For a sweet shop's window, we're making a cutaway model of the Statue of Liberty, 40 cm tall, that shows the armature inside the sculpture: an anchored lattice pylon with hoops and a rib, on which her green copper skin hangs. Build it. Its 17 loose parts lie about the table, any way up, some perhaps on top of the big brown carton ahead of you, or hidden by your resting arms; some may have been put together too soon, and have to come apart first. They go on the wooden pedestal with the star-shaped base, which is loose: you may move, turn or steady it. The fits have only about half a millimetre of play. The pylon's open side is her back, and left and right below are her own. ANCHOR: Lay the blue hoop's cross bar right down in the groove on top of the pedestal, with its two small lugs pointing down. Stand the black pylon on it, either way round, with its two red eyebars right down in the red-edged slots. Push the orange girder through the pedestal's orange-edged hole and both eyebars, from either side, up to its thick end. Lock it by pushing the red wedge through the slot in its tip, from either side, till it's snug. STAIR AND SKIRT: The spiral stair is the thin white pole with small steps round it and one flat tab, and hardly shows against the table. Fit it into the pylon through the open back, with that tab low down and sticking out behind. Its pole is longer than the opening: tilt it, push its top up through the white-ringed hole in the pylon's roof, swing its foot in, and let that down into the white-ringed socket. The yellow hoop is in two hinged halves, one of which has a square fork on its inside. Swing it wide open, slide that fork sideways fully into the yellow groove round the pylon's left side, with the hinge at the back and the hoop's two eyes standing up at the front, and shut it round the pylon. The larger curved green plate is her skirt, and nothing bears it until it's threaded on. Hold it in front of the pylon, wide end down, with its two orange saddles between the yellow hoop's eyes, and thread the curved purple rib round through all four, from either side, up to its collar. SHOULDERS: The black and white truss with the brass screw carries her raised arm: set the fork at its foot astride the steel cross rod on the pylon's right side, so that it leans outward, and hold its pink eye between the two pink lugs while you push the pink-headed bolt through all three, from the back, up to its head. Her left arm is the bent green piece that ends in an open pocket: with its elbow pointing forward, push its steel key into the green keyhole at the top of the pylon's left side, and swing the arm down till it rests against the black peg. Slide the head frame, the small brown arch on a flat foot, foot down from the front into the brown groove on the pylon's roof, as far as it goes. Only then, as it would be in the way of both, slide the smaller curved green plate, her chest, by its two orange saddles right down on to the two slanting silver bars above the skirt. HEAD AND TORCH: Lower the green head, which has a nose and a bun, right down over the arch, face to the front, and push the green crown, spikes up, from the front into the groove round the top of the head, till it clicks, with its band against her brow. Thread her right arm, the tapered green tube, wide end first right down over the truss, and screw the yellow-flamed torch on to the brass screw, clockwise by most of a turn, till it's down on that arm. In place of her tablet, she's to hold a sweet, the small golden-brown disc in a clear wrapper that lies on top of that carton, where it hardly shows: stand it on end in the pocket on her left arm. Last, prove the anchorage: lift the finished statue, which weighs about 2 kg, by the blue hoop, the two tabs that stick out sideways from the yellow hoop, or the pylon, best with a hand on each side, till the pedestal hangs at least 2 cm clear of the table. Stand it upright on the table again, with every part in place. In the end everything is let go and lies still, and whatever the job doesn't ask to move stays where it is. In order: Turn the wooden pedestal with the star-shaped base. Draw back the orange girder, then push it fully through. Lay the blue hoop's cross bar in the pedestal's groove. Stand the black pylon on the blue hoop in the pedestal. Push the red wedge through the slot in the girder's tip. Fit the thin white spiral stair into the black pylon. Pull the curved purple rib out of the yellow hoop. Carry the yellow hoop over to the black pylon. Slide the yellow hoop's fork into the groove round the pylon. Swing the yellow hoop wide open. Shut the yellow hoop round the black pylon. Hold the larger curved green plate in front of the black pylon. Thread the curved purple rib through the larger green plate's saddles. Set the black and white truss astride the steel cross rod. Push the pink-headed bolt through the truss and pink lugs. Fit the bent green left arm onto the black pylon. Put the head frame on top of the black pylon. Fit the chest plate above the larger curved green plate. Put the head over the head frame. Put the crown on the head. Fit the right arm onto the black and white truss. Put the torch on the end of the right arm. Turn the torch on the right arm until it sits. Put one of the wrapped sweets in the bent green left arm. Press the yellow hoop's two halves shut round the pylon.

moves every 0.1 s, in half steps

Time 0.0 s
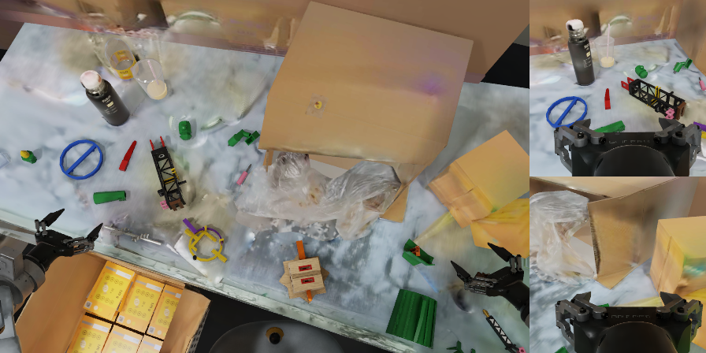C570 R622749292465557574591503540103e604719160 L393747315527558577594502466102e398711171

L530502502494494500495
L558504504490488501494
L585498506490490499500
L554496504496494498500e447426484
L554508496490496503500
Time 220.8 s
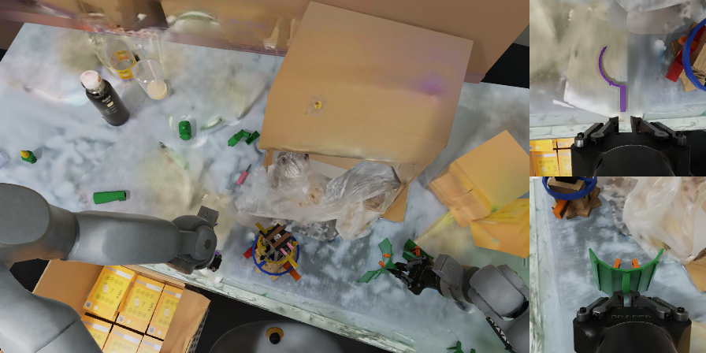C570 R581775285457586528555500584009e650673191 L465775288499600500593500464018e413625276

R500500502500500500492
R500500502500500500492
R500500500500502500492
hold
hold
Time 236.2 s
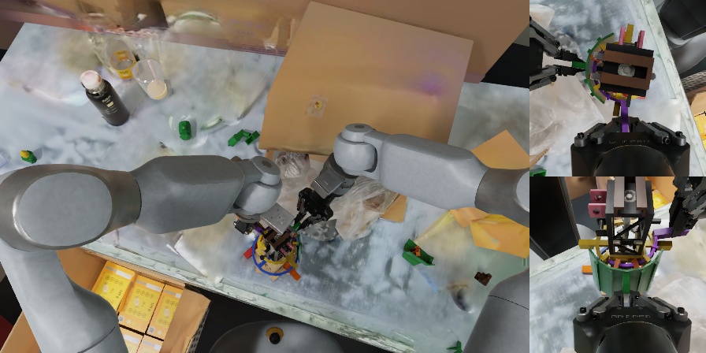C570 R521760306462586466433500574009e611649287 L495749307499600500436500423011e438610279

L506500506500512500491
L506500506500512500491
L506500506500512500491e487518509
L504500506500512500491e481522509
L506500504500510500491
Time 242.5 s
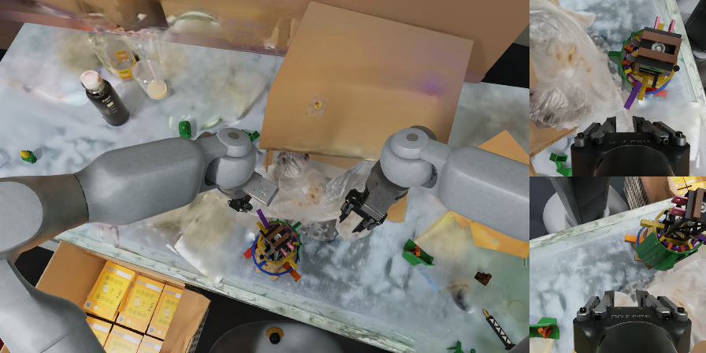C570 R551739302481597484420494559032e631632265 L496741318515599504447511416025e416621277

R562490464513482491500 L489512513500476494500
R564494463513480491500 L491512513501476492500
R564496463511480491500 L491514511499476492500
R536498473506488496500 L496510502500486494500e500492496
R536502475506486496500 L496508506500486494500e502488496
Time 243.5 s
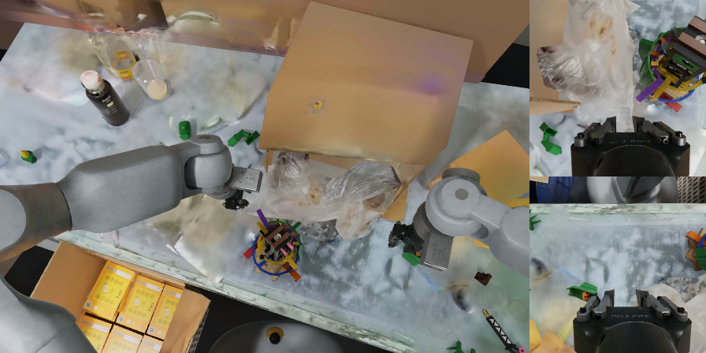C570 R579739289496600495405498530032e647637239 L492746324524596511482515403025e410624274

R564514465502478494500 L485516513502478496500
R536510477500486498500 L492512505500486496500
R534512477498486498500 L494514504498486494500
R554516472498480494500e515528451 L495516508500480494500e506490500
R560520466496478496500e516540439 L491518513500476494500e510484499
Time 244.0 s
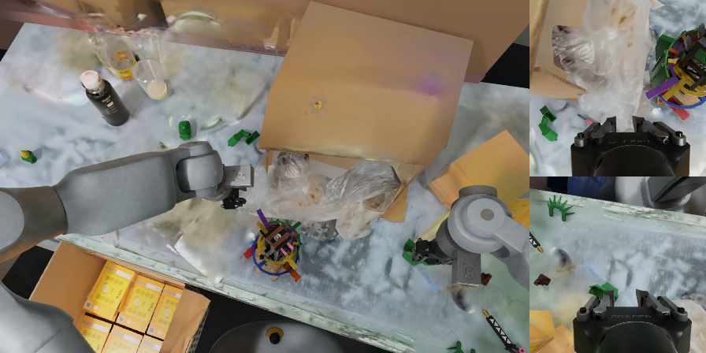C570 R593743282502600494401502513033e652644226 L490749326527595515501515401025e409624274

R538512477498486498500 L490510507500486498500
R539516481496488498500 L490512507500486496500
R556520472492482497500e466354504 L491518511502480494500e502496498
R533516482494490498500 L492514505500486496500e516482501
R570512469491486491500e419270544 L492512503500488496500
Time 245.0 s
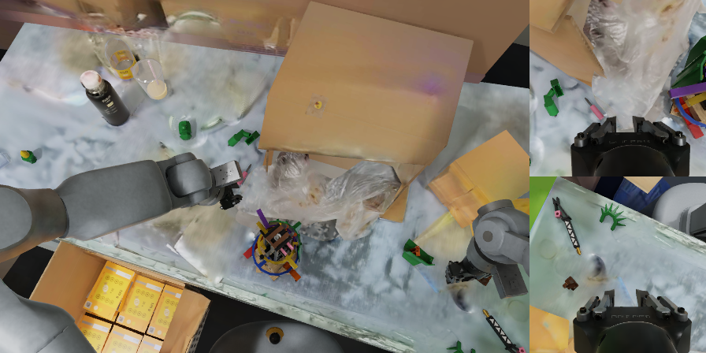C570 R614752272508598483401506486033e635610234 L486756330529593523531514406025e411623274

R544524475488490495500e469480544 L492518505500486496500
R556532470484486495500 L493520511500480494500e504504506
R562538466482486495500 L491524509499476492500e507506508
R540526477488492497500e473496548 L490516507500486496500
R540526477488492497500e472500556 L490520505500486496500
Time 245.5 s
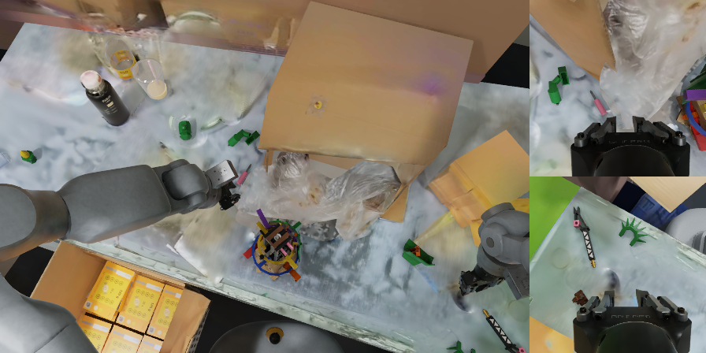C570 R625759267513596474403506475033e630609246 L484760333529591528547512412025e410625275

R554534474483486493500 L491524509500480494500
R560544468479486493500 L491528511499476492500
R535530479486492497500e474516558 L497516508500484494500
R535530481488494497500e463516569 L495518508500486496500e502512506
R552536476482490495500 L493522515502480494500e501518508
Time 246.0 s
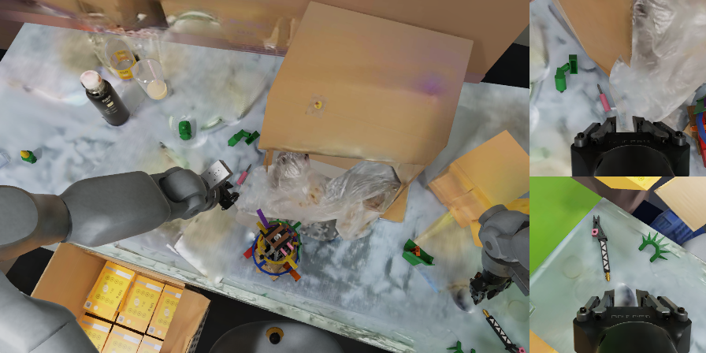C570 R636768261519591463407505464033e624614260 L483765335529590533562509422025e408630276

R560546468478488496500 L489532511500476494500
R537530481488492497500e464532563 L490524503500484496500
R533528482488494497500e451530572 L495518508500486496500
R545528479483490493500 L495518510500484494500
R544532477484492495500 L493522509502484494500
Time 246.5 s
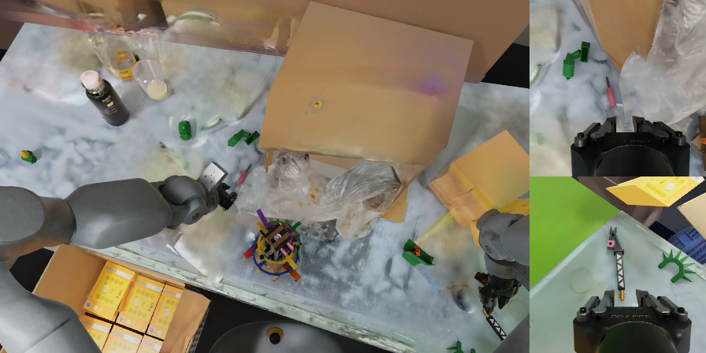C570 R646776256525584453410503457033e618624274 L480771337528589537574505433025e407636277

R531526482488494497500e462542553 L493518509502486496500
R527520488492494497500e448536556 L496514504500490496500
R521510490492494497500 L498506506500494498500
R512504493 L496510506500490498500
R504500498e462508527 L497514508500488496500
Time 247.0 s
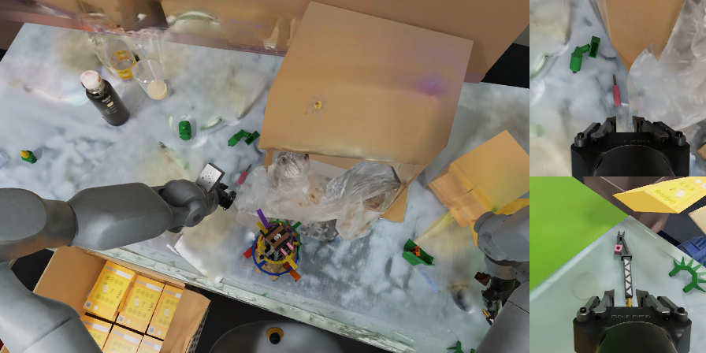C570 R650780254527582449411501454033e611631282 L479774338527588539580503440025e406639278

Re452508531 L496516504500490496500
R506498496 L494512506502490498500
R504500494 L496510506502490498500
R502500496e473506516 L498512504500492496500
Re467508518 L496512504500492496500
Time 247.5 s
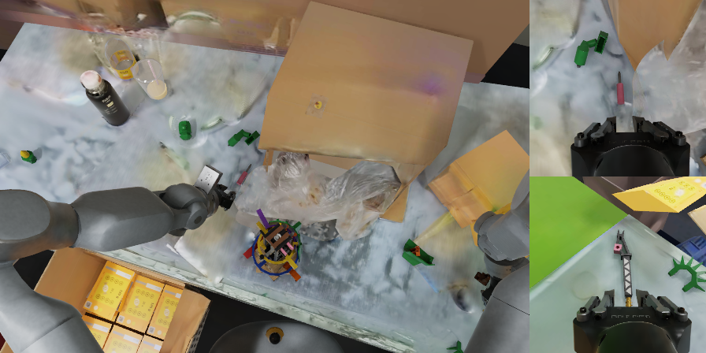C570 R650780254527581449411501454033e604632287 L478777339526587542584501446025e406643278

R504498496 L494510506500492498500
R502500494 L498504504
R500500496
hold
R500500496
R500500496
R500500496
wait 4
R507512479504498502500
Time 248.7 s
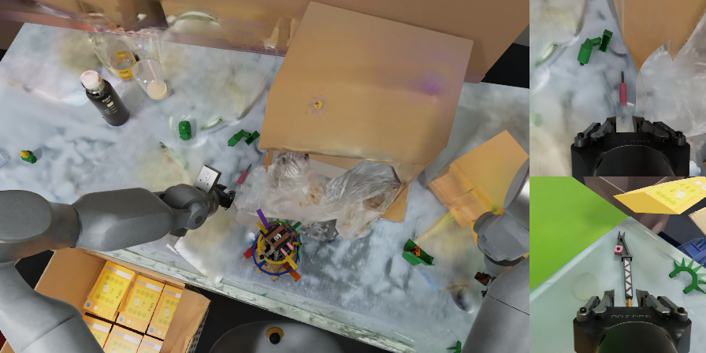C570 R651780254528582450412502453033e603633288 L478778340525587542586500449025e406644278

R509522463506496504500
R507520453502498504500
R506520468
R508520477500498502500
R507518483
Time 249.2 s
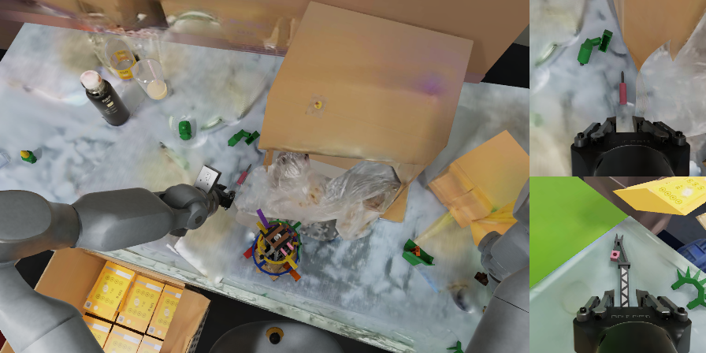C570 R653786246527583452412500452033e607636286 L478778340525587542586500449025e406644278

R505512490
R506512494
R506512498
R504512498
R504512498
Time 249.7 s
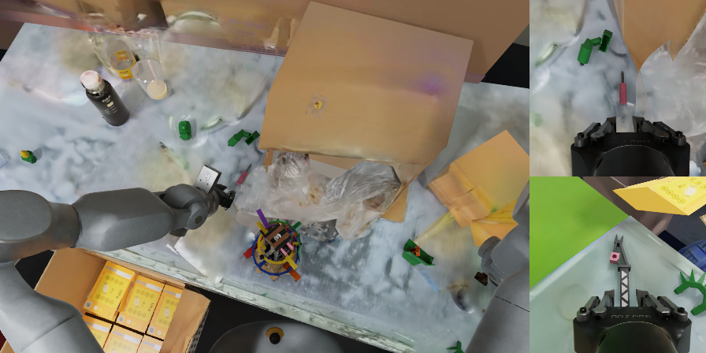C570 R654788244527583452413500452033e609639286 L478778340525587542586500449025e406644278

R504510496
R504510496
R504508500
R502504502502500500467
R500502502502500500467
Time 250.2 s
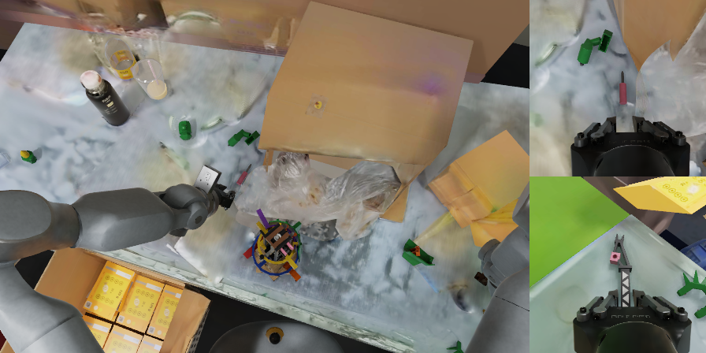C570 R655790243527583452413501451018e610640286 L478778340525587542586500449025e406644278

R500502502500500502478
R500500502500500502487
R500500504500500500487
R500500504502500500487
hold
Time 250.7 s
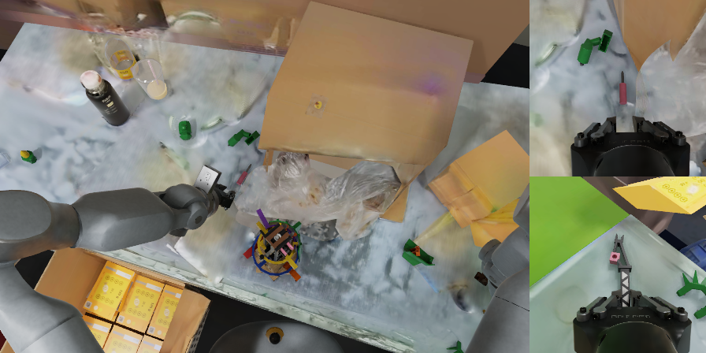C570 R654790243527584452413500451014e610640286 L478778340525587542586500449025e406644279

hold
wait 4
L511516519
L521528535
L519526535
L510524529
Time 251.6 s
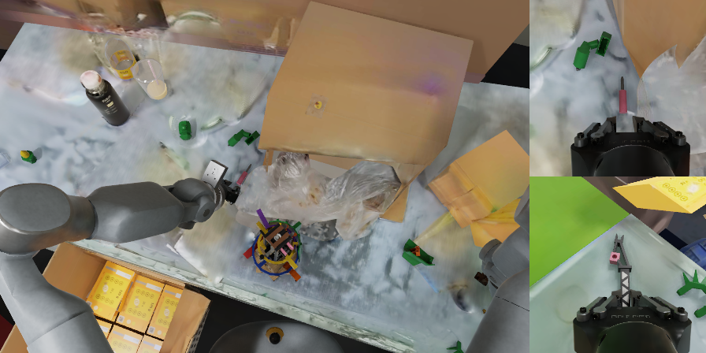C570 R654790243527584452413500452014e610640286 L481783345525587542586500449025e411648282

L510524521
L509520515
L507514512
L505512510
L505512508
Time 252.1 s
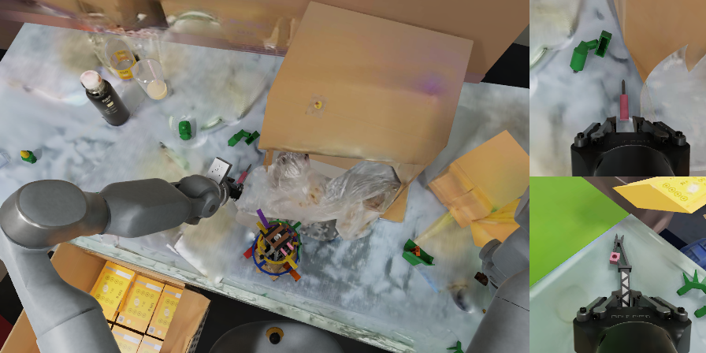C570 R654790243527584452413500452014e610640286 L483787349525587542586501449025e414651285

L505512508
L504512506
L504512506
L502510504
L502504502500500498475
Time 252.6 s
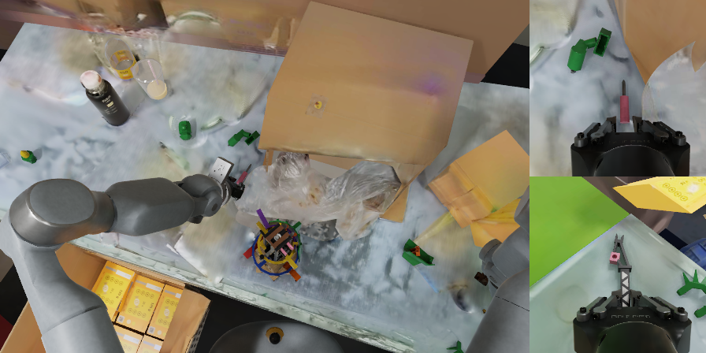C570 R654790243527584452413500452014e610640286 L484790350525587542586500449021e416654286

L500500502500500498475
L500500500500500500485
L498500500500500500488
L500500500500500500488
L500500498500500500488
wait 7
R498480502
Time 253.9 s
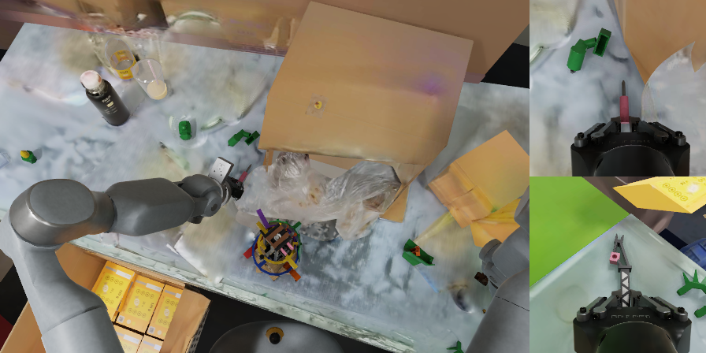C570 R654789243527584453412501452014e610639286 L484790350525587542586500449013e416654286

R496458504
R480444507500494506490
R465440511503488512490
R472462506503492510490
R466468504501492512490
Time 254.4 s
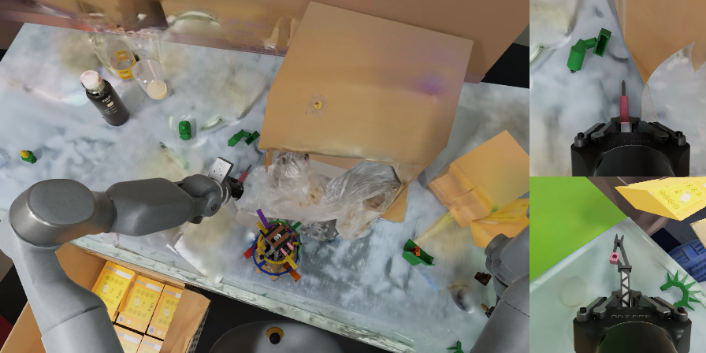C570 R648779246523587456416495446014e606626283 L484790350525587542586500449014e416654286

R452462507503486518490
R457466511505488516490
R454466507503488516490
R447462510503482520490
R453466511503486516490
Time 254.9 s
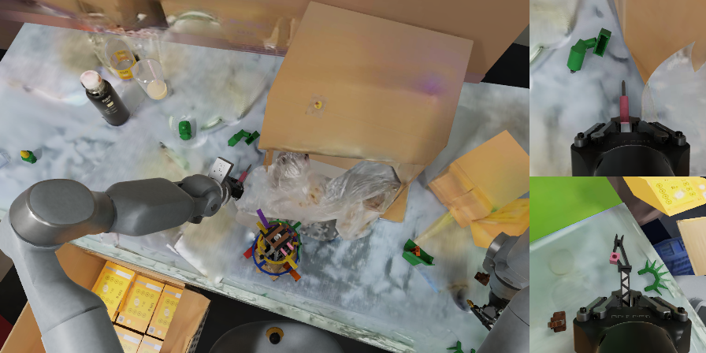C570 R636770250514592463426485435014e603613278 L484790350525587542586500449014e416654286

R453468509503486516490e496454468
R445464512505482520490e495450462
R451470512505488518490
R453468509503488516490
R447464512505484520490
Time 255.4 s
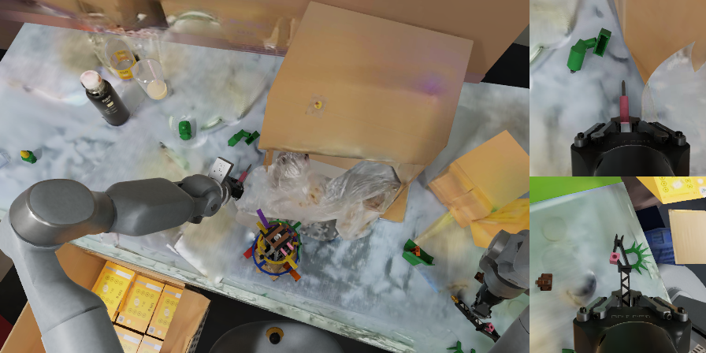C570 R622763254503595469439477424014e601603270 L484790350525587542586500449014e416654286

R453468511505486518490
R455468509503486516490
R447464512505482520490
R453468511505484516490
R447464514505484518490 L492480501
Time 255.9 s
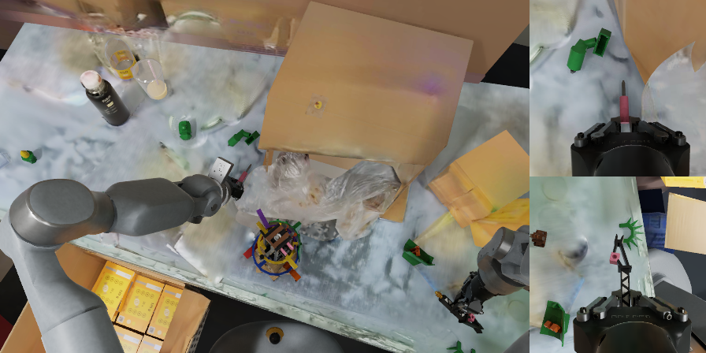C570 R609754258491596473455472415014e598594262 L484790350525587542586500449014e415653285

R433458517506480526490 L484462499
R427454521508478528490 L477452482498500494490
R427454521508476526490 L475454458493502488490
R433458519506480524490 L472464440491502485490
R443462516505482520490e513486463 L477470435491502481490
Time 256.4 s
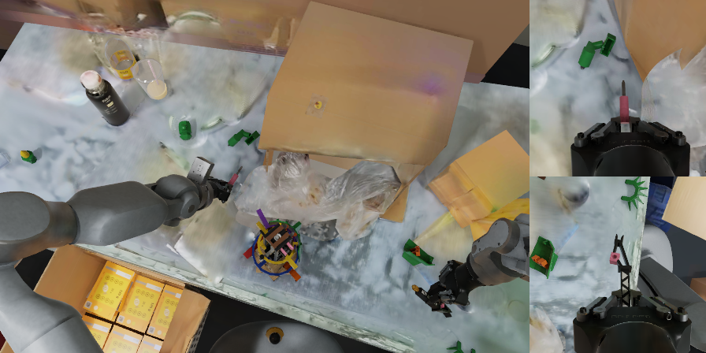C570 R591743263474593475479469407014e598588252 L477779342533586539585490449014e403646276

R453470513505484518490 L479478437489502481490
R453470513505486518490 L481478437489502481490
R453470513505486518490 L479478435491502481490
R453470515505484518490 L477480431489500481490
R473482510503490510490 L487488455493500488490
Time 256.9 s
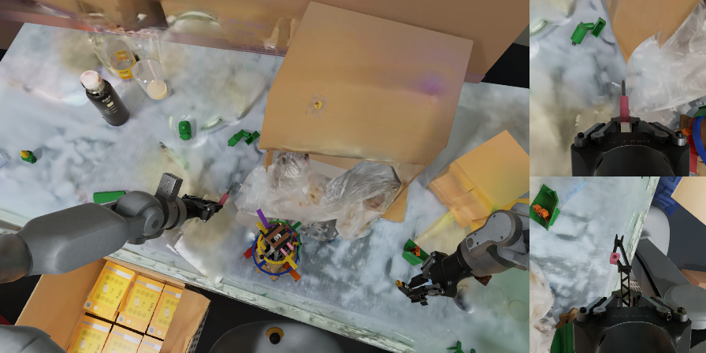C570 R579736266462589475497472404014e602587246 L472773327548582531582472450014e389644262

R473482510505492510490 L489486457493502488490
R461474511505488514490 L488480443491502481490
R453470513505484518490 L477480433488500479490
R471482510503490510490e531510484 L487488457493500488490
R473482510503492510490e539512481 L493482458493502488490
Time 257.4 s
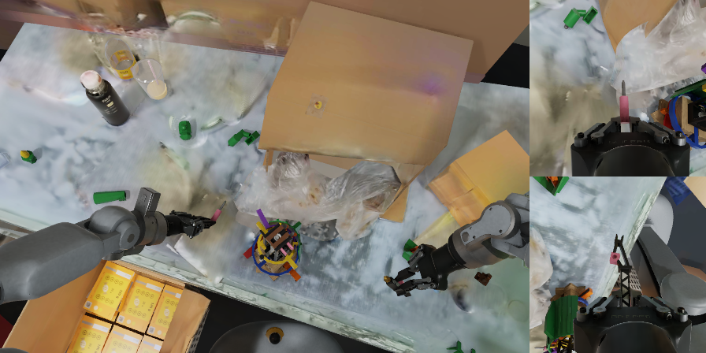C570 R570730268455585474509476403014e606587243 L468769314559577525576458451014e381645249

R459474513505488516490 L498472444489504483490
R451470516505484518490 L491474432487504481490
R471480510503490510490 L495482460493502488490
R473482510503490510490e541522489 L505476464491504489490
R461476511503488516490e553530488 L519462451487508483490
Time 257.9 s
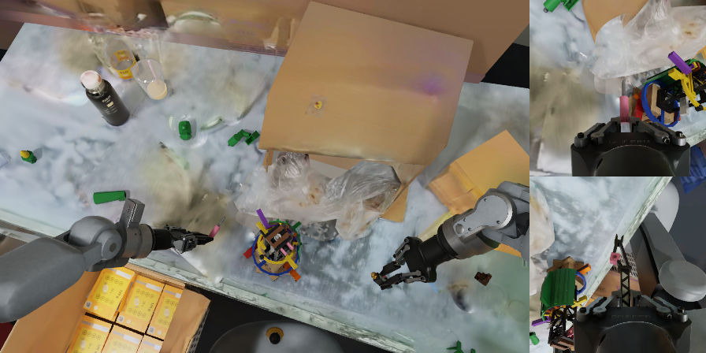C570 R560724271447580471523481404014e613591240 L469762301570570515567443453014e376646239

R449468518505486520490 L520460442487508483490
R471480510503490512490 L512476465491506491490
R471484510503490510490e532526500 L522472470491506491490e502488502
R459476511503488514490e542534501 L531462464489510489490
R451470516505486518490 L539456453487512487490
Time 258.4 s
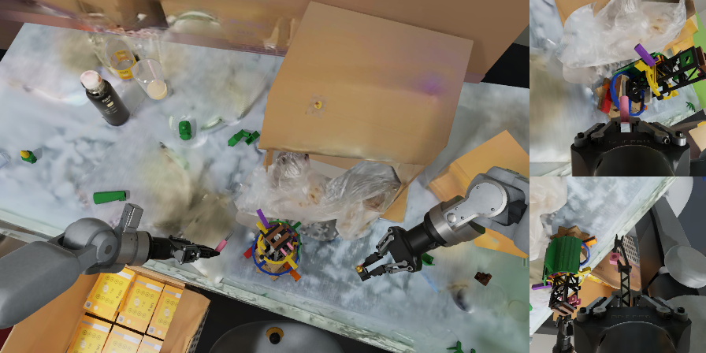C570 R549717274440574468535489407014e622597240 L475753291578562504557432454014e375644236

R471482510503492512490 L526472472491508491490
R471484508503492512490e527530508 L528472474491508493490e512478521
R459476509503488516490e531538516 L536462465489510491490e516470527
R451470514503484518490 L543454459487512489490
R471482510503490510490 L526472472491508493490
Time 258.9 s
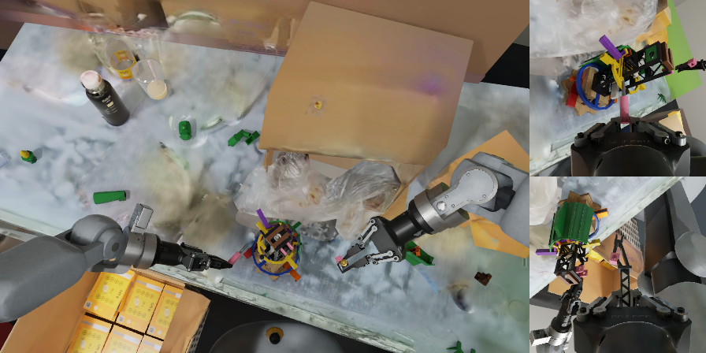C570 R540711277434566464546497411014e626604244 L483744283583555492547423457014e377640240

R471486510503492510490e521534517 L528472476491508493490
R459478511503488514490e526544524 L538460467489510489490e523470536
R451470514503484518490 L547452461487514487490e529464544
R471482510503490512490 L526474474492508495490
R471486510503492510490e512532521 L531480490494506494490
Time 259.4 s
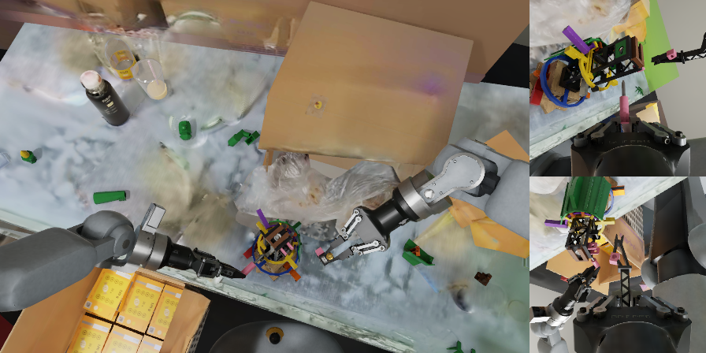C570 R530705280431560460554506416014e628610250 L491736276586548481537416460014e382635247

R465480509503488514490e514540527 L542476495494506494490e536478550
R463480511503488514490 L544476499494508494490e540474553
R471486510503492510490 L532484498496506496490
R482492505500494506490e511530515 L518492501
R484502503500496506490e517542517 L508496499e517486517
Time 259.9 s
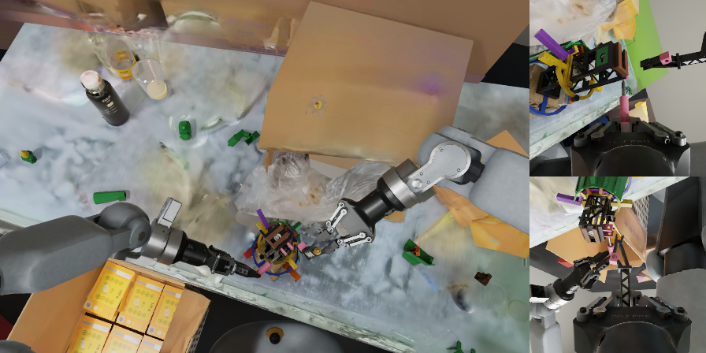C570 R523701282429554455560514421014e630617256 L499732276587544476533414461014e388632255

R482508505500496506490 Le519484517
R484508503500496506490
R488508505500496504490e507532518
R490508503500496502490e511540515
R490506503500498504490
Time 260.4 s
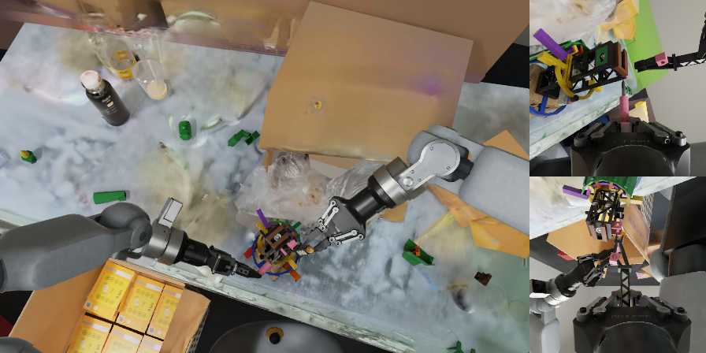C570 R519703283428551454562518424014e632625260 L499732275587544476533414461014e390629257

R490506503500498504490 Le513490511
R492508503500496502490 Le515488513
R492508503e507532512
R496506500e512530505
hold
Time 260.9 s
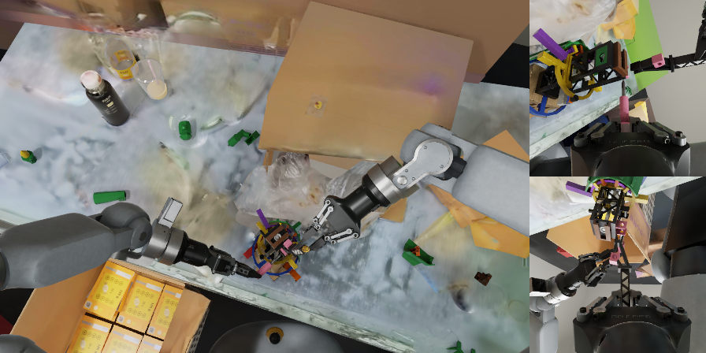C570 R517703283428550452563520425014e632629262 L499732275587544476533414461014e391628258

hold
hold
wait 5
R502504502
R502508502
R500508502
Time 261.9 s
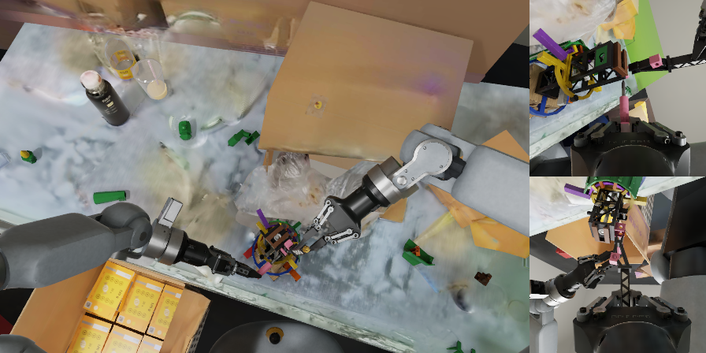C570 R518705283428551452563519425014e633630262 L499732275587544476533414461014e391628258

R500504502e508520499
Re508518499
hold
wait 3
R498502500
R498504500
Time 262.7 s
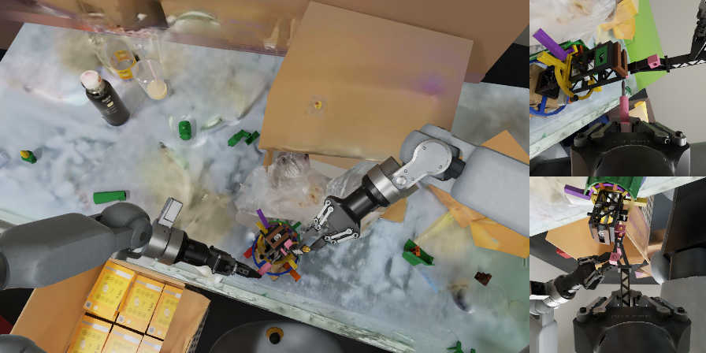C570 R518705283428551452563519425014e634632262 L499732275587544476533414461014e391628258

R500504500
R500504500e508520499
R500506500e510524499
R498504500
R500504500
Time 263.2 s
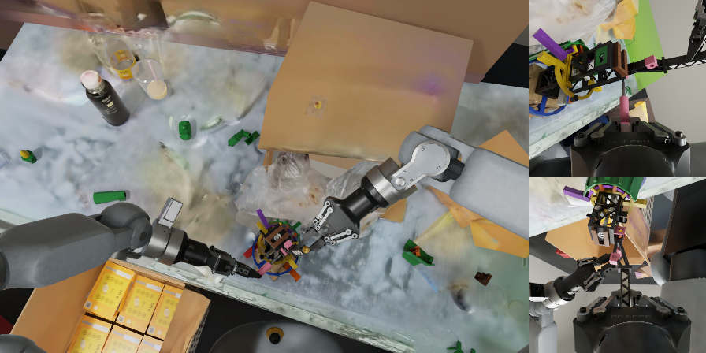C570 R518707283428551452563519425014e635635262 L499732275587544476533414461014e391628258

R500506500
R500506500
R500506500
R500508500e506520500
R500510500e508524501
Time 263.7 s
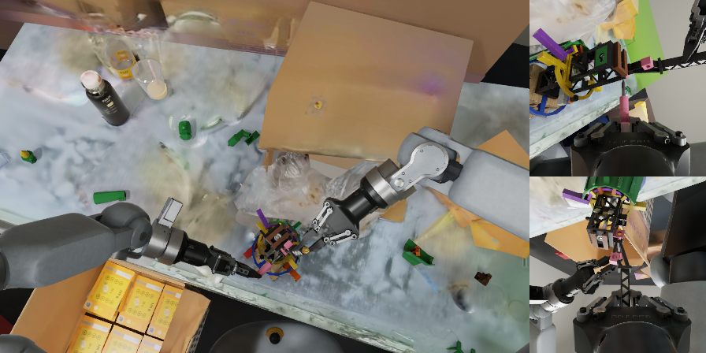C570 R518708283428551452563519425014e635637262 L499732275587544476533414461014e391628258

R498508500
R498508500
R500510500
R500510500
R500510500
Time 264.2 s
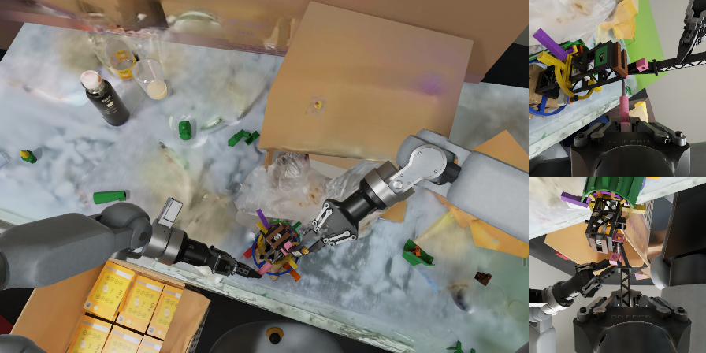C570 R518710283428551452563519425014e635640263 L499732275587544476533414461014e391628258

R500512500e504518502
R500512498e504520502
R498510500
R498510500
R500508500
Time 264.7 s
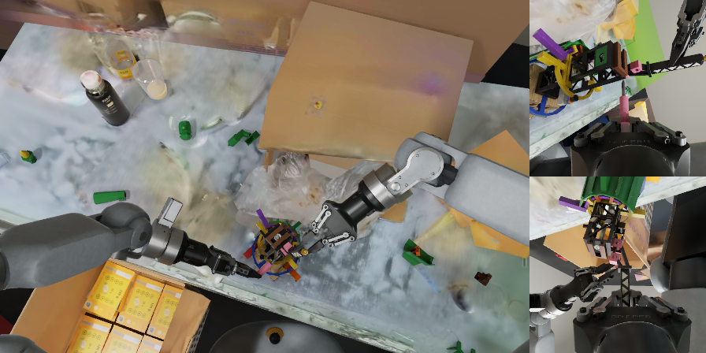C570 R518713283428551452563519425014e636642263 L499732275587544476533414461014e391628258

R500508498
R500512500
R500512500e504520502
R500508500e504520500
R498504500
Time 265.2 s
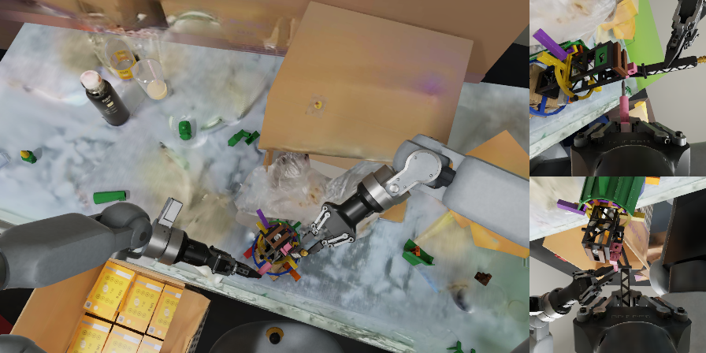C570 R518715283428551452563519425014e636645263 L499732275587544476533414461014e391628258

R500504500
R500506500
R500506500
R498506500
R498504500
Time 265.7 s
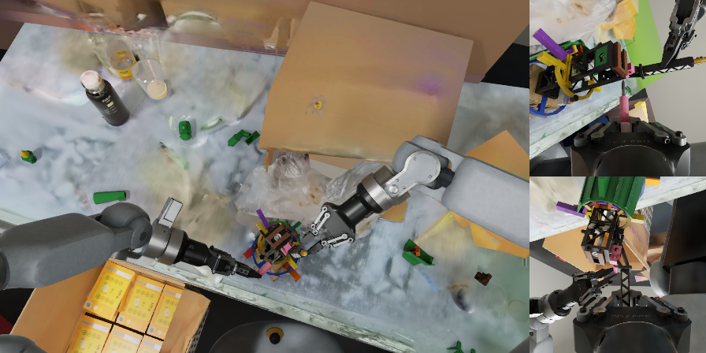C570 R518716283428551452563519425014e636646264 L499732275587544476533414461014e391628258

R500506498e504516498
R500508498e504520498
R500510500
R500510500
R500506500
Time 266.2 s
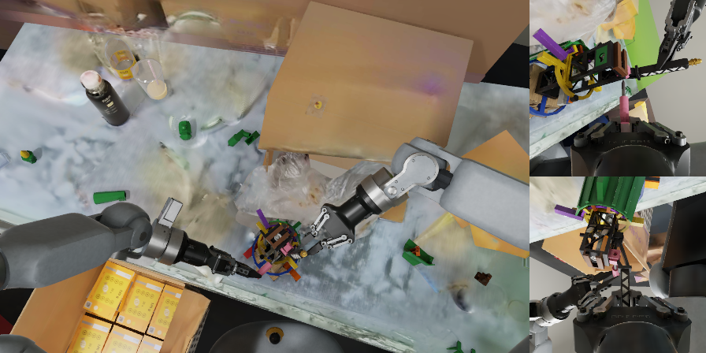C570 R518718283428551452563519425014e637648264 L499732275587544476533414461014e391628258

R500506500
R498506500
R498504500
R500502498e502510498
Re502510498
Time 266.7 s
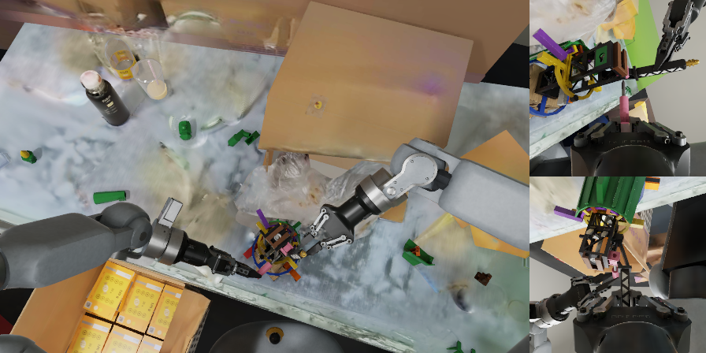C570 R518719283428551452563519425014e637649264 L499732275587544476533414461014e391628258

hold
hold
hold
L504500502498500498490
L508500505
L506500506
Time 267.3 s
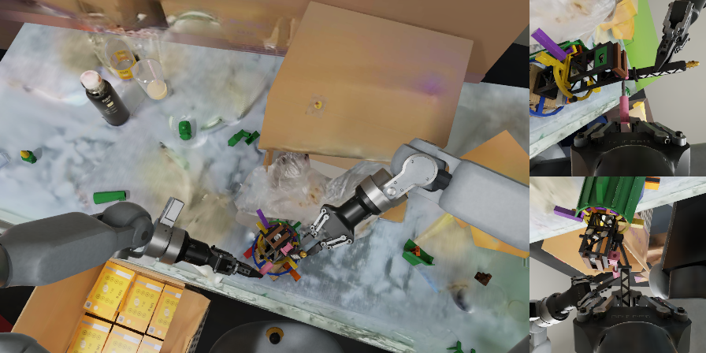C570 R518719283428551452563519425014e637650264 L500732276587543475532413462014e392628259

L502500504
hold
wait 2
L502502504
L502500504
L504500504
